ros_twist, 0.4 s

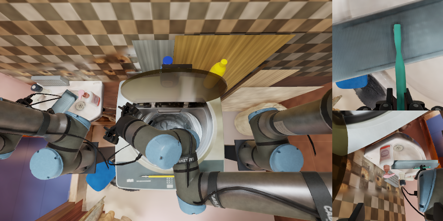R 170 211 252, 38 67 -64, -86 51 2, 88. L 224 709 -65, -1 -1 -100, 69 -73 0, 16. Camera 72 9 761, 24 -1 -97, -2 -100 1

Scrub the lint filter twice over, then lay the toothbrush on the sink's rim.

right_twist: {linear: {x: 0.000, y: 0.000, z: 0.000}, angular: {x: 0.00, y: 0.00, z: 0.00}}
right_gripper: {position: 0.088}
left_twist: {linear: {x: 0.042, y: -0.026, z: -0.001}, angular: {x: -0.01, y: 0.03, z: -0.10}}
left_gripper: {position: 0.000}
